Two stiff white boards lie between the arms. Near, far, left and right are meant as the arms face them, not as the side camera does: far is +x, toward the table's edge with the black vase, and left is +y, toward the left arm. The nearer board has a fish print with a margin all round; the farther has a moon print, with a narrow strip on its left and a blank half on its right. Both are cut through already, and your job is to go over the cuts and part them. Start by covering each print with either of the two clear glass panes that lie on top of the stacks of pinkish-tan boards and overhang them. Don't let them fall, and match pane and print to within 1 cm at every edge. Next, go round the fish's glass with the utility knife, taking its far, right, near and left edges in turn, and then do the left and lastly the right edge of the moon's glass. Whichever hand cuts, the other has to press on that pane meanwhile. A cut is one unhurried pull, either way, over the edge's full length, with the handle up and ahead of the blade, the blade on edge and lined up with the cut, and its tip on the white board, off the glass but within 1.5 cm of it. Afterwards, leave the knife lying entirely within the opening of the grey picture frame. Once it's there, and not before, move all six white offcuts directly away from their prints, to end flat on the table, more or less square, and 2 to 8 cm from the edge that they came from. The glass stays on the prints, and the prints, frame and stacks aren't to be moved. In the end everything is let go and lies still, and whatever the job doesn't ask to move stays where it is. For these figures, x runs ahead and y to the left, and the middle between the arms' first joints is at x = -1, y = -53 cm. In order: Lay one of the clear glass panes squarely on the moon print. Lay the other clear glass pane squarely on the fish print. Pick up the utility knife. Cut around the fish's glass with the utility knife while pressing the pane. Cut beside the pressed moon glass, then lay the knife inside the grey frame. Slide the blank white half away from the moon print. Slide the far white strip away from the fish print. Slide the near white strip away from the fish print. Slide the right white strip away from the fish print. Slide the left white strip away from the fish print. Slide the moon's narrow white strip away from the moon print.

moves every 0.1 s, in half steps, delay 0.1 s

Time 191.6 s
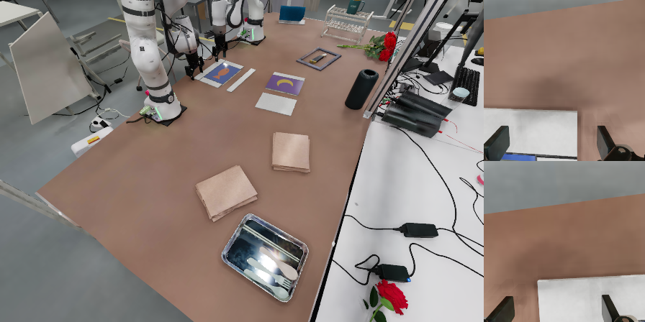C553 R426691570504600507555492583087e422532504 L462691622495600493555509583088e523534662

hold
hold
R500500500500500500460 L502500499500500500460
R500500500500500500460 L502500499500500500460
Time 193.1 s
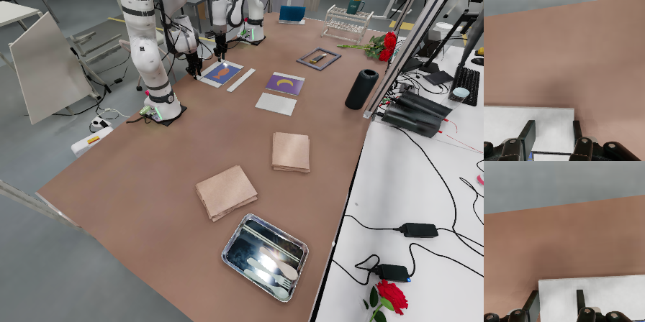C553 R426691570505600507554491583041e422531504 L463691623496600492555509583041e523534664

L495502498
L493502499
L495502498
L495502498
L495502498
L495502498
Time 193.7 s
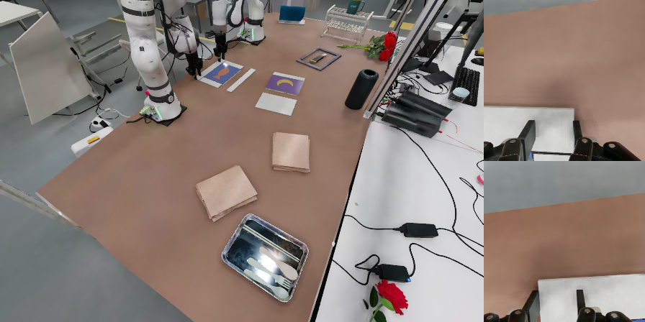C553 R426691570505600507555491583041e422531504 L463691623496600492555509583041e523534663

L495502498
L496502500
L496502500
L496502500
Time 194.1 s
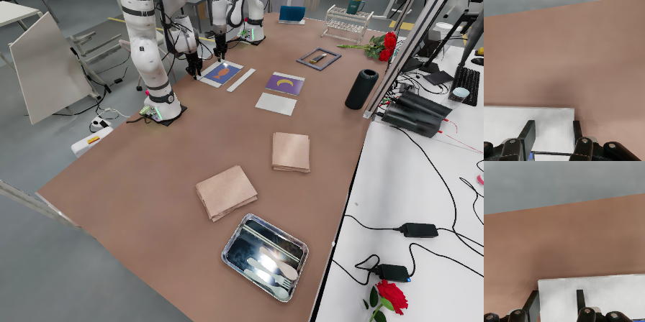C553 R426691570505600507555492583041e422531504 L463691623496600492555509583042e523534663

R503498501 L495502498
R503500503 L494502496
R507500510504500498500 L493502490499500503500
R510502518 L492502486
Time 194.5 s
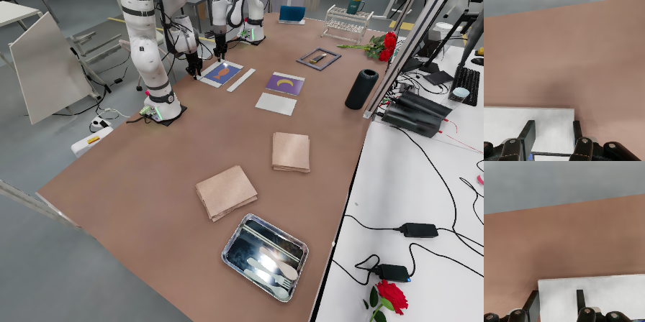C553 R426691569504600507555492583041e422531504 L463691623495600493555509583042e523534663

R508498523 L487500486498500505500
R505496526505500498500 L484496488
R502492530 L478492490
R497486534 L473486494
R493484538 L469484498
R488480542 L466480502
R486480543 L466480502
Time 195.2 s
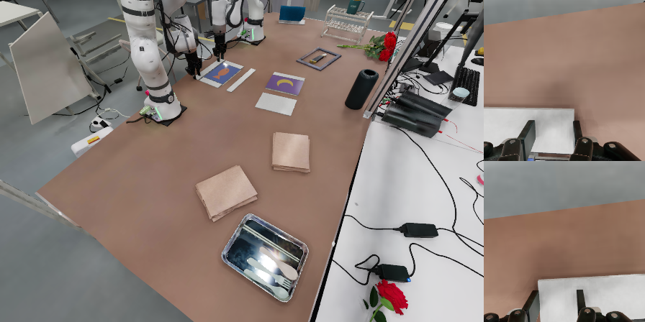C553 R424690570504600507555492583041e421531504 L461691624494600493555509583042e523534663

R489482544505502496500 L467480504
R490484546504502494500 L467482505
R490484548504502494500 L466484508
R487484551504504494500 L465486511
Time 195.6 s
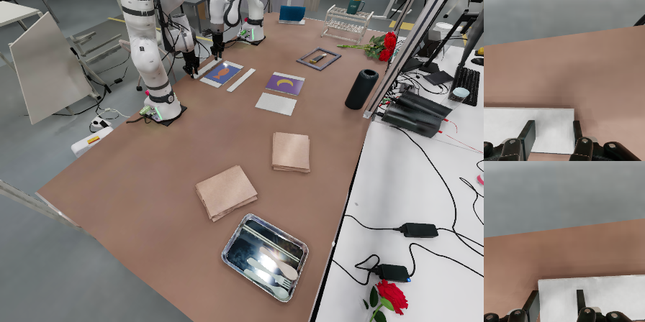C553 R420690573503600508554492584041e421531504 L457690626493599493555510583042e522534663

R485484555502504495500 L464488513
R490486548502504495500 L474490509
R493490540 L481490506
R497494528501504497500 L493494505498498495500
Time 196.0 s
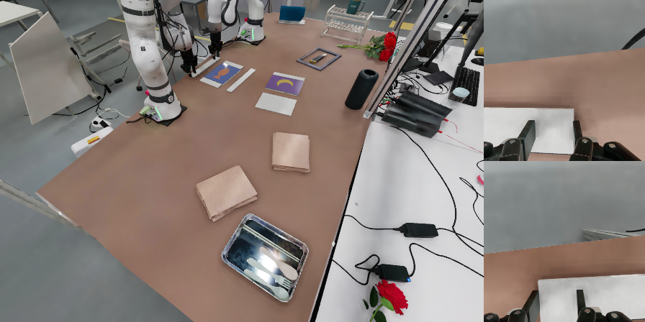C553 R417689575504600508554491584041e419531505 L453689629492599493555510583042e521534664

R498500516499504498500 L503498507499498494500
R499498512497504499515 L508498508499498494514
R495498509497504499515 L511496510499498494514
R494496507497502499528 L513496514499498494527
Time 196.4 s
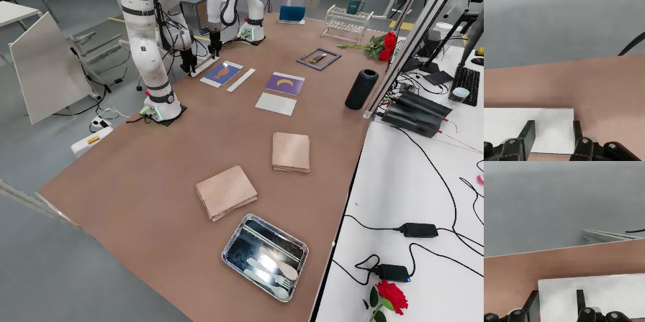C553 R416689576504600508554491584047e419531506 L452689630492599493555510583048e520534664

R496496500497502497516 L516494517501498493515
R499498498497500497513 L518482516501496493513
L521468513501496493500
R504498498 L542462462503474492500
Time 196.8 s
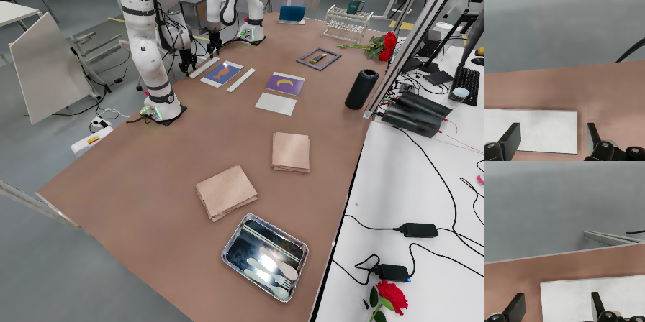C553 R415688577503600508555492583069e419531506 L450688630491599494553510584069e521534664

R505498498 L566460412502450490500
R504498498 L583468361504426489500
R504498500 L586478336509412492500
R507488512499502498500e501498493 L573488328515402494500
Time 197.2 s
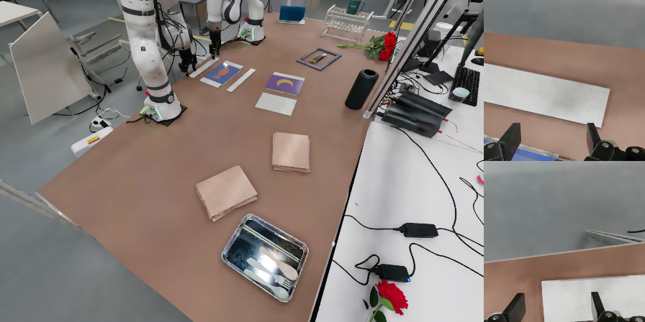C553 R415689576503600507554492584069e419531506 L456683616492600494530508595069e525533664

R510478524501506497500 L555500332520398496500
R527476532498532496500 L535510334526398500500
R545478533494556496500 L518516335529398502500
R554482524493580494500 L500518330530398504500
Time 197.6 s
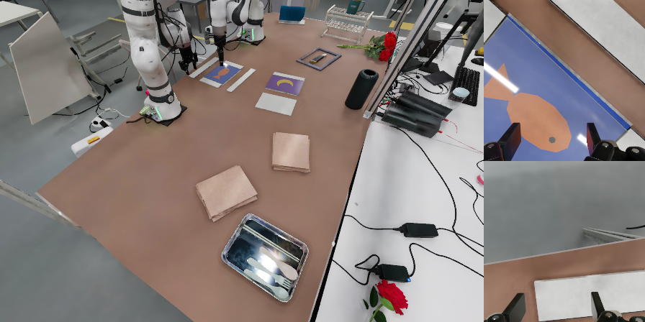C553 R417686579504600505561493579069e419531505 L467680587495600497477502597069e529539657

R554486520495594493500 L488518326528400505500
R551490506496600491500 L470522327527404506500
R548494494498602490500 L458526329524410509500
R545496478500604489500 L457534377518436507500
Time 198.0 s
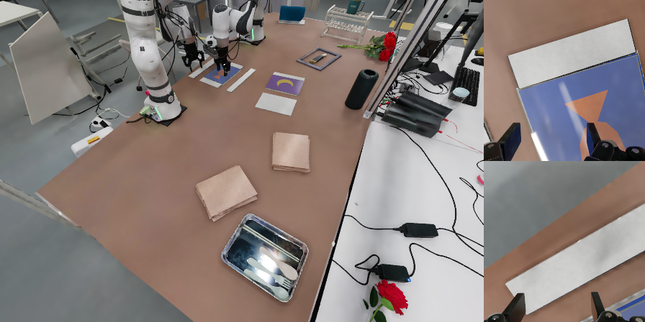C553 R425684581508600499590493544069e418531505 L469681559491599504432491572069e529553643

R543496468501604488500 L460538424515462504500
R541498449503604486500 L466538473512482501500
R537498436504604485500 L473530499509492500500
R528508420505600487500 L478514510506496499500
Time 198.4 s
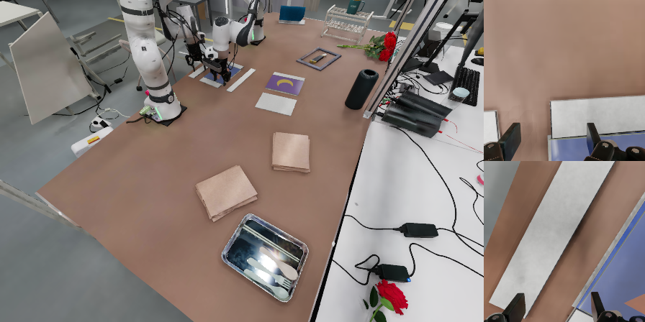C553 R432684577510599494599490493069e417530505 L466688545486599506418485555069e526567634

R522516410507596486500 L484502514
R512520427507568490500 L486496513
R504524448506540493500 L488494512
R501518471504518494500 L486496513
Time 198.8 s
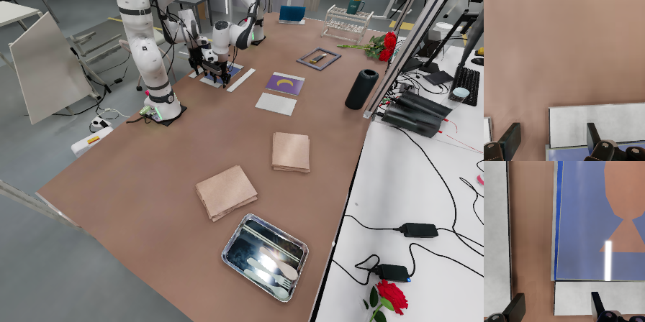C553 R435687566511599490586486451069e414529504 L465691544486599507417484554069e525570633

R498516486504508494500 L486498513
R497514493503504497500 L484498514
R494516496 L483498512
R494518496 L483496512
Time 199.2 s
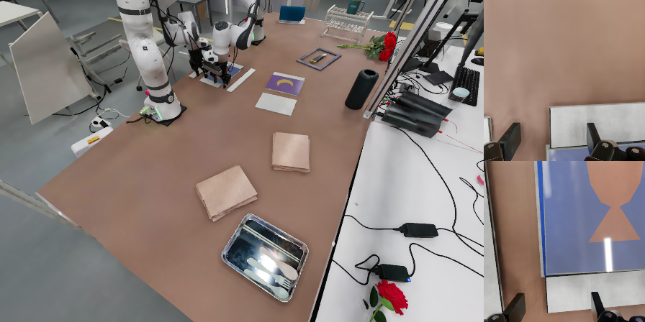C553 R436688564512599490583485446069e414529503 L466691545486599507417484554069e525570633

R494520496 L484494509
R492520497 L485494511
R490520498 L485494511
R489520496 L485494511
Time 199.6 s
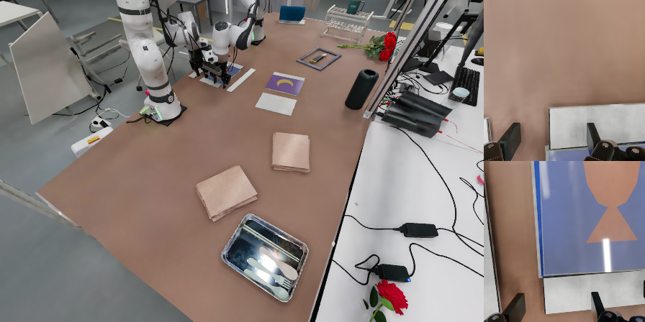C553 R436688564513599490582484446069e415529504 L465692545486599507417484554069e525570633

R488520497 L491494510
R488520497 L500494509
R488518497 L505494507
R491516500 L510494507
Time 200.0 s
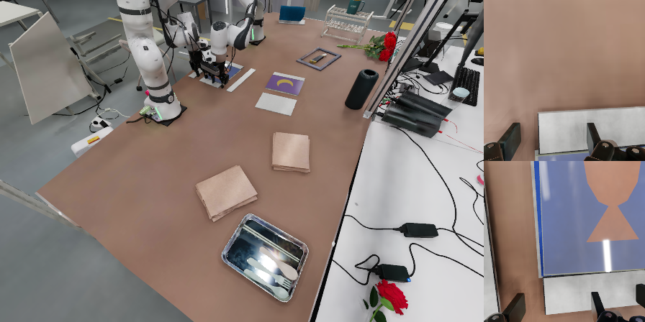C553 R436689563513599491582484445069e415529504 L462692545486599508417484554069e523570633

R496510500 L509494505
R499504503 L507494506
R502498504 L506494504
R504496505 L503494503
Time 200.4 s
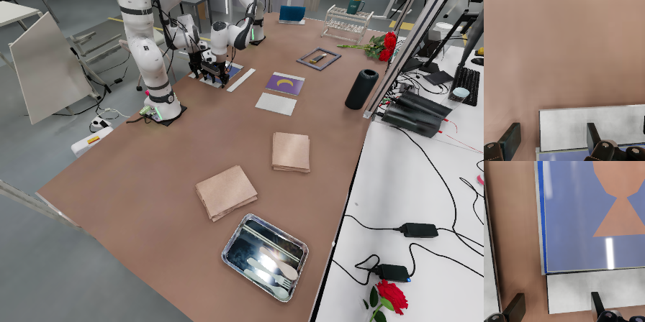C553 R434691563512599491583485445069e417530505 L463691546486599509417484553069e523570633

R504494505 L502494504
R504494505 L502496504
R504494505 L502498504
R503496503 L500500504
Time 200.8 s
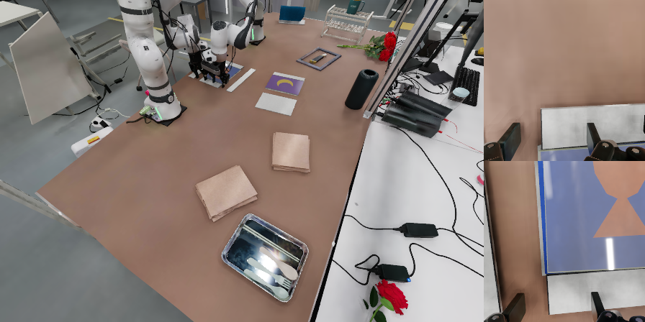C553 R435691563512599491582485445069e417530505 L463691545487599508417484553069e523570633

R503496501 L500500504
hold
hold
hold
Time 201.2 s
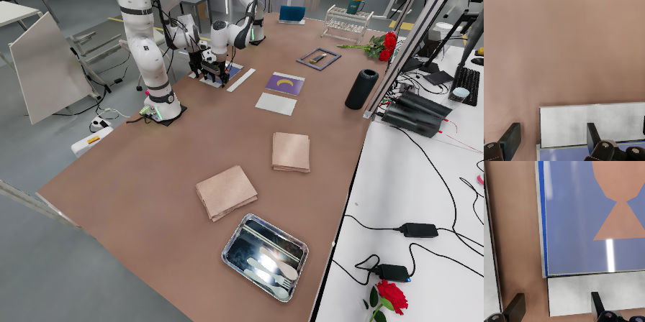C553 R435691564512599492582485445069e417530505 L463691546487599509417484553069e523570633

hold
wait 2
R503498497
R504498498
R504498498
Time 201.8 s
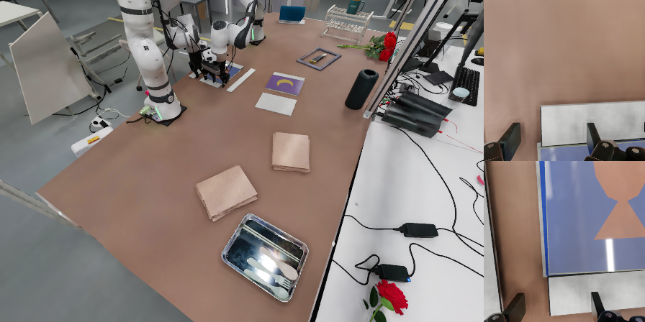C553 R435691563512599491583485446069e417530505 L464691546487599509417484553069e523569633

hold
hold
hold
R502498499501500497460 L497502499501500502460
R502498499501500497460 L497502499501500502460
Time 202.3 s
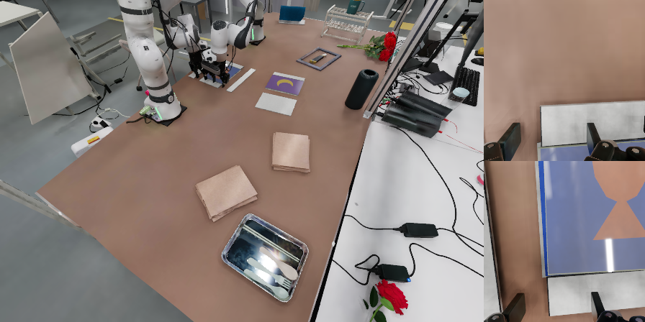C553 R435691563512599491583485446069e417530505 L464691546487599509417484554069e523569633

R502498499502500499460 L499502498500500500460
R502498499502500499467 L499502498500500500468
R502498499500500500483 L499502498500500500484
R501498497500500500491 L499502498500500500492
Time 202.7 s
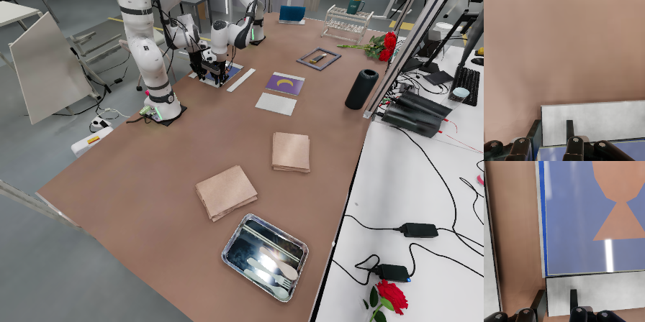C553 R435690564512599492583485446025e417530505 L464690546487599509417484554024e523569633

R506500493 L493504503
R506500493 L491504504
R504500494 L493504503
R504500494 L493504503
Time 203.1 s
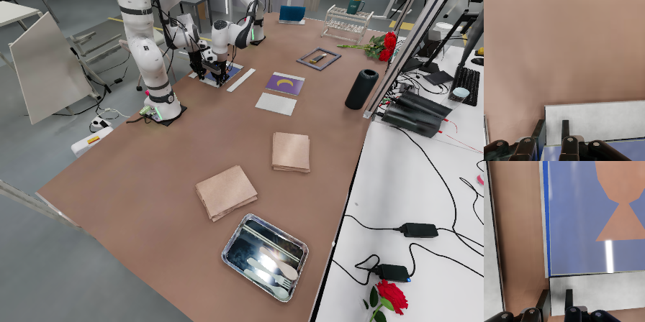C553 R435690564513599492583485446020e417530505 L464690546486599509417484554020e524569633

R504500494 L493504503
R504500494 L493504503
R504500494 L493504503
R504500494 L493504503
R504500494 L493504503
R504500494 L493504503
R504500494 L493504503
R504500494 L493504503
R504500494 L493504503
R504500494 L493504503
R504500494 L493504503
R506502493 L489506505
R508502492 L487506506
R510502489497502499500 L478506514503502501500
R513504485 L469506520503504503500
R514502481 L462510519503504503500
R513500475497504497500 L455512517503504503500
R511498471 L452514510503504503500
R510494467 L450518505503504503500
R509494466 L448518501503504503500
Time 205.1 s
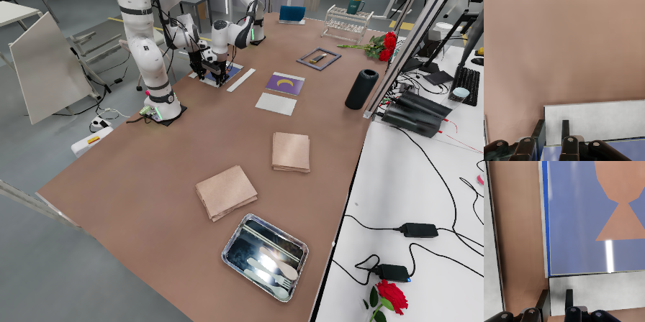C553 R434690564513599492583485446020e417530505 L464690546486599509418484554020e523569633

R510494463 L449518498
R511494465495502498500 L449518498
R513492466495502498500 L452516499
R516492467495502498500 L454516500
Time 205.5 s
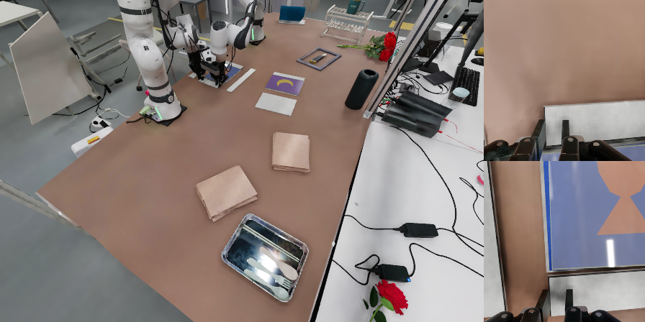C553 R433690563512599492582486445020e416530505 L463690544487599509418484555020e522571633

R516490467494502496500 L454516500
R517486464496500495500 L456512500
R516484462 L456506500
R514480457 L455502498
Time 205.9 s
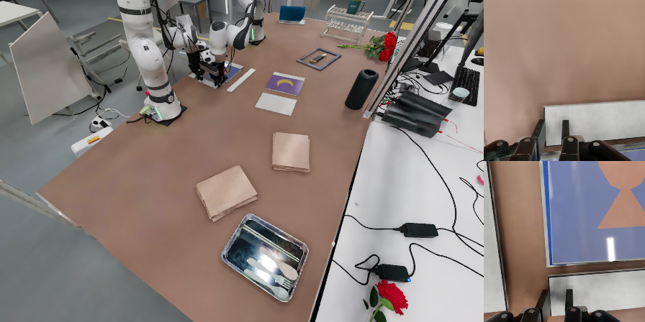C553 R432690562512599492582486445020e415529504 L462690543486599509418484555020e522572632

R514480452 L456496495
R513480449496500495500 L455494491
R511482445496500495500 L455494487
R509486441496500495500 L452496486505502502500
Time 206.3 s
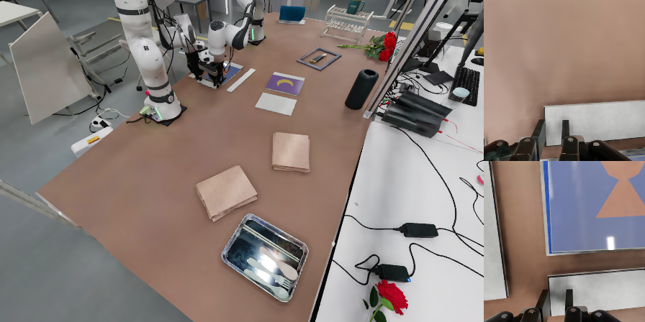C553 R431689559511599492582486445020e411528502 L460689541486599508418484555020e520574632

R509488440496500495500 L452498484505502502500
R511492450 L462502488
R513494459 L473504492504500500500
R511496471498498496500 L486506493
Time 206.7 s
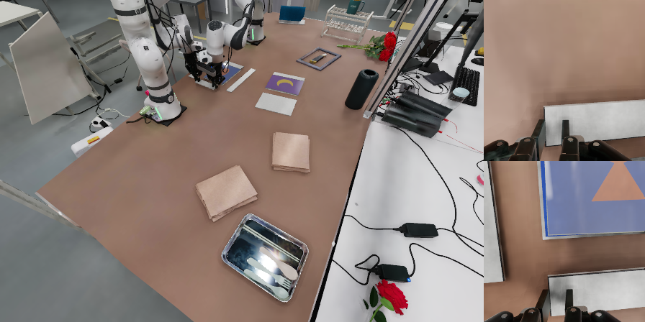C553 R429688555512599492582485445020e407527500 L459688537486599508418484555020e518577631

R508496483 L499504492502498499500
R504494489499496498515 L501502493502500499515
R501492493499496498515 L504500494502500499515
R498492495502496499527 L505498491502500499527
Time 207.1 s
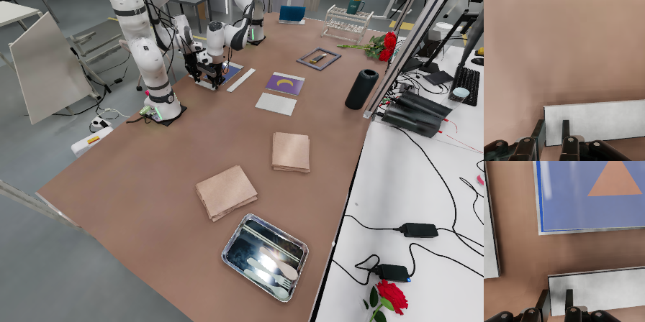C553 R429688554512599491582485445026e406527500 L459688536486599508418484554027e518578630

R490492502502496499516 L512496488502498499515
R490484517503496501513 L518482486501498497513
R492476532 L520470485
R514466572507494506505 L546458519502506499500
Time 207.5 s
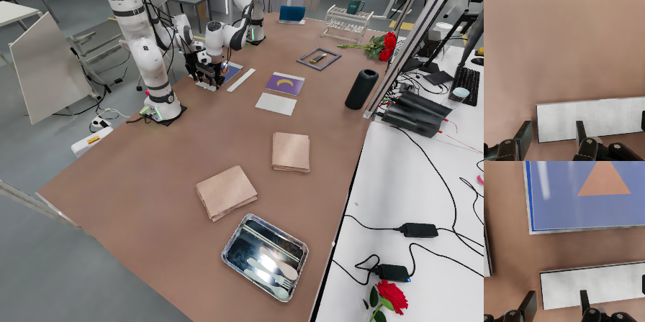C553 R431687553513599490581484444048e404526499 L457688537486599509418483555048e518578631

R534460614510494507500 L572452556502512499500
R554466653511496510509 L608454603504516498509
R565480674511498515505 L632460637504518498509
R570502681508500518510 L643468662503512497513
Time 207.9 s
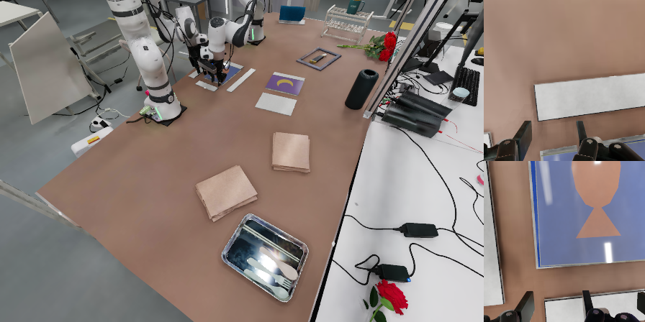C553 R439679565514599495582485444055e404526499 L462685543485598511422481559053e523570633

R572526685503500523506 L644476675503508497505
R578544684499498518509 L637482683500500496509
R582552687496498515500 L630484683498496495500
R585556685493496510500 L624488684496488495505
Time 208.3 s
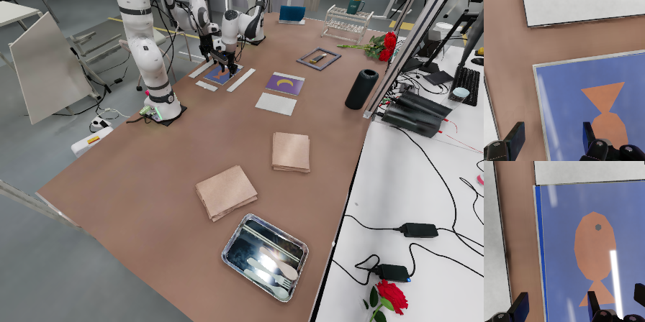C553 R453675587511599497581489443064e418531506 L478683566485598514425479562064e535552644

R587556685493496503500 L621488683493484494500
R577562667492496497500 L611494665490482493500
R568566645491496495500 L602500648490482493500
R536574602493498499500 L576506598492486492500
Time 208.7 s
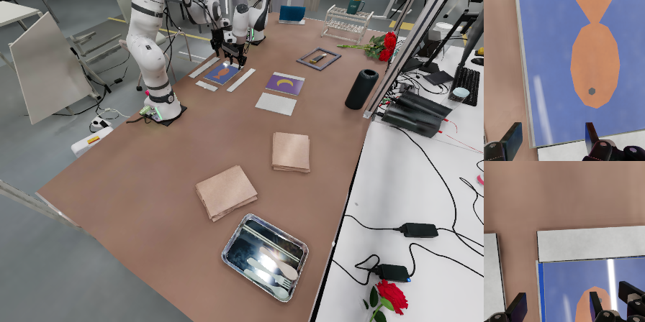C553 R469676608512599494582486445066e432543518 L491685592484598513421479557067e540539658

R513578569 L553510551493492494500
R498576540 L532510512493496494500
R492570526 L521512493494496496500
R491558519 L518508486494496496500
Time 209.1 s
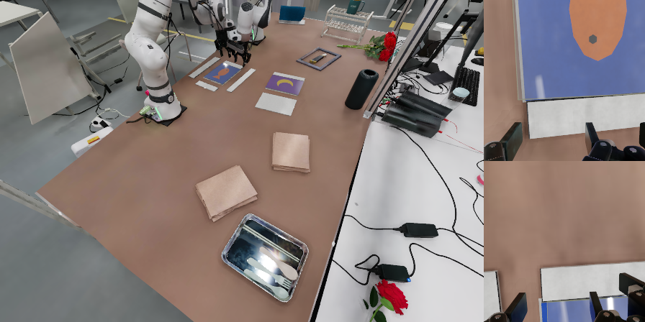C553 R473682616513599492583485446066e437551525 L497688603485598511418481555067e540534664

R489552520 L513508485494498496500
R487548521 L511508486495498498500
R487548521 L511510486
R487550521 L511512486
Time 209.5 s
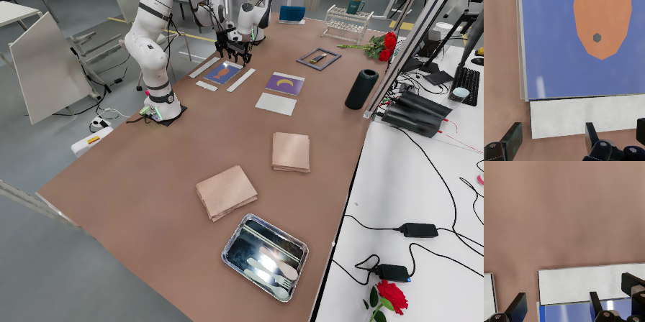C553 R473683616513599491583485446066e438552526 L498689602485598510418482554067e540534663

R487552521 L511512486
R486550523 L510512487
R486550523 L510510487
R486548523 L510508487
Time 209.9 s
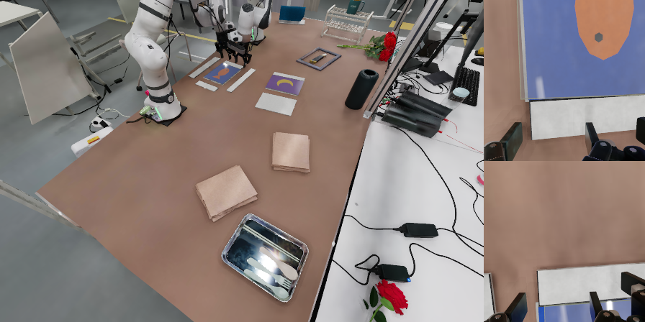C553 R473684616513599491583484446066e438552526 L498689603485598510418481554067e540535663

R486546523 L511508486
R488546523 L511506486
R486544523 L510506487
R484544522 L507504490
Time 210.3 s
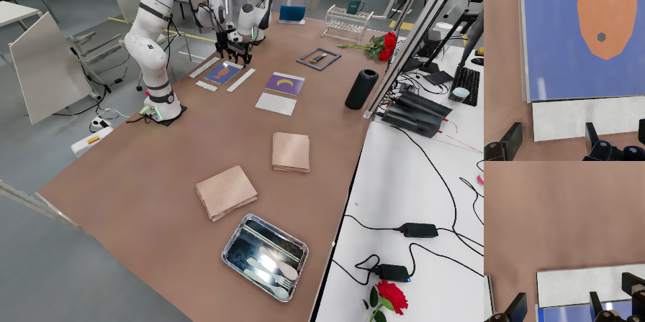C553 R474685616513599491583484446066e438553527 L499690602485598509418483554067e540535663

R486538517 L503502492
R491526508 L501500493
R499510503 L499498494
R504498498 L499498494
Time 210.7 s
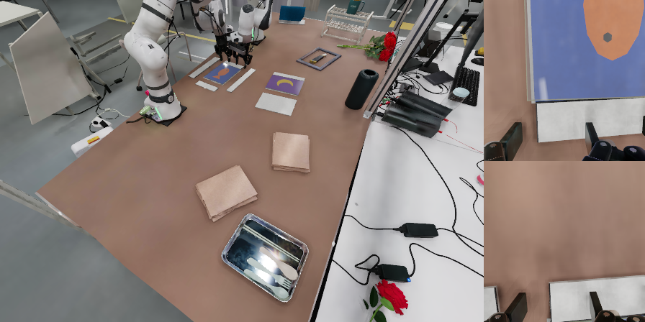C553 R471691619512599491583485446066e439557530 L499691601486599509417484554067e540535662

R503490497
R499490494
R499492492
R497492493
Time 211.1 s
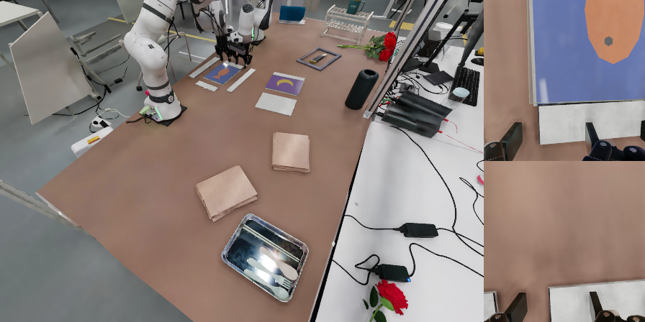C553 R472691620512599492583485446066e440558530 L499690601486599508417484554067e540535662

R497492493
R497492493
R497492493
R496492491
R496496491
R495498489
R496500491
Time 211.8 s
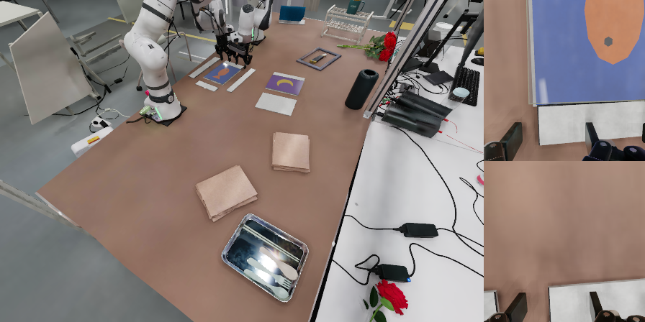C553 R472690620513599492583485446066e440557530 L499691601486599508417483554067e540536662

R498500495
hold
hold
hold
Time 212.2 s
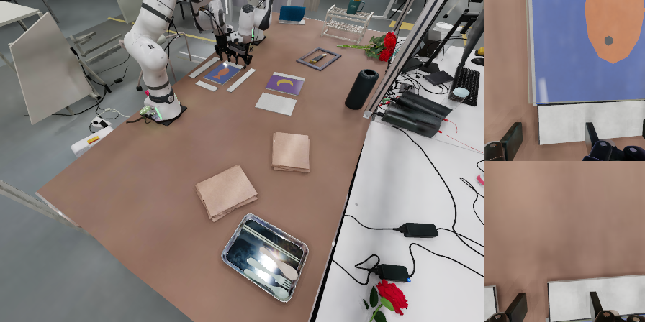C553 R472690619513599491583485446066e439557529 L499691601486599509417483554067e540536662

hold
hold
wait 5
R500502500500500500460 L501498502499500498460
R500502500500500500460 L501498502499500498460
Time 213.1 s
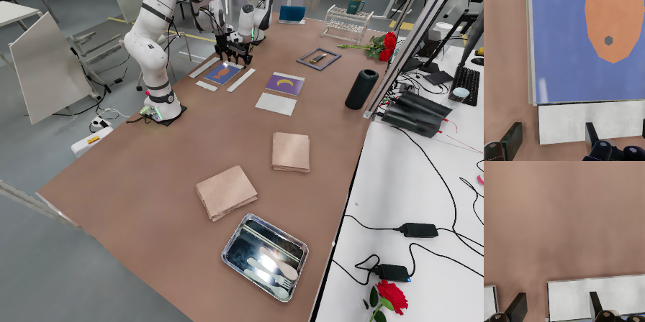C553 R472690619513599491583485446066e439557529 L499691601486599509417483554066e540536662

R500502500500500500460 L501498502500500500460
R500502500500500500470 L501498502500500500471
R500502500500500500486 L501498502500500500487
R504502498500500500494 L497498503502500499494
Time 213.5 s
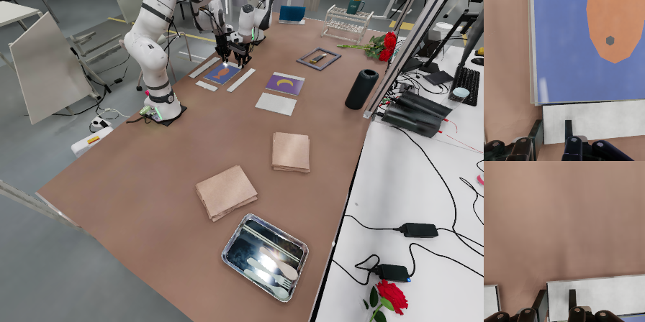C553 R471690619512599491583485446023e439557529 L500690600486599508417484554023e540536662

R509502496 L494500507
R509502496 L494500507
R509502496 L494500507
R507502497 L493500505
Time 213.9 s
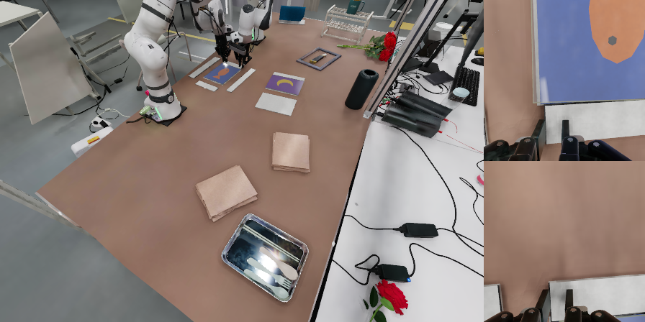C553 R471690619512599492583485446020e439557529 L500690600486599509417484554020e540536662

R507502497 L493500505
R507502497 L493500505
R507502497 L493500505
R507502497 L493500505
R507502497 L493500505
R507502497 L493500505
R507502497 L493500505
R507502497 L493500505
R507502497 L493500505
R507502497 L493500505
R507502497 L493500505
R511502495 L492500506
R514502492499502498500 L491502508
R522504486 L486504513
R531506480497504497500 L484506518503502501500
R538508481496504495500 L484506522
R544512485496504495500 L484504529
R546514491496504495500 L488502532
R551516497496504495500 L489500535
R552516499496504495500 L490500537
R553516501496504495500 L488500538
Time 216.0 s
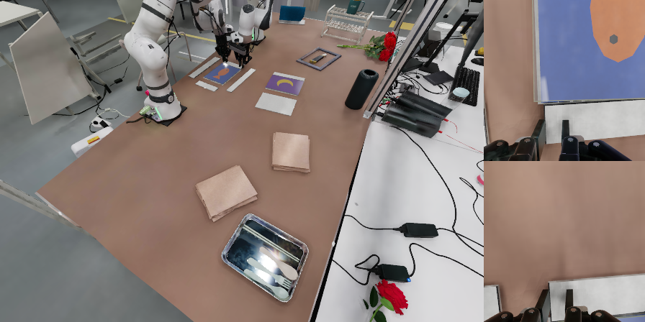C553 R471690619512599492583485446020e440557529 L501690600487599509417484554020e540535662

R551516502496504495500 L488500538
R548516501496504495500 L486498537
R548516501494502496500 L486498537
R548514501494502496500 L486496537
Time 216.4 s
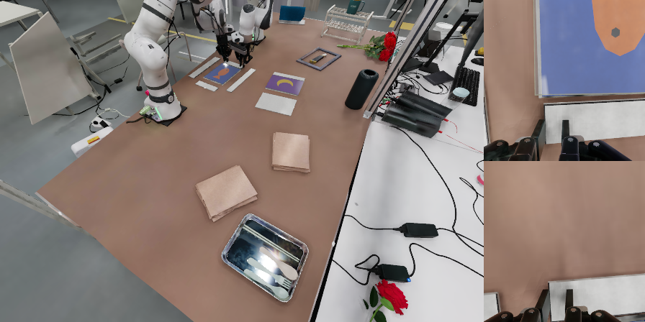C553 R473690621512599492582486445020e440558530 L502690602487599509417484553020e540535663

R548508501494502496500 L486492539
R548502501494502496500 L488488542502504504500
R552498508494502496500 L492486552502504504500
R555494515494502496500 L497488563502504504500
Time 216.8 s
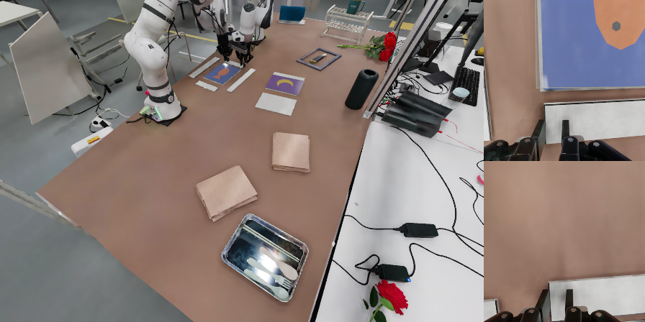C553 R474690622512599493582486445020e441559530 L503690603488599509417485554020e540534664

R559494525492502497500 L503490571504502505500
R561494530492502497500 L503494577504502505500
R550500524493502499500 L501498567
R540504517493500499500 L494502557
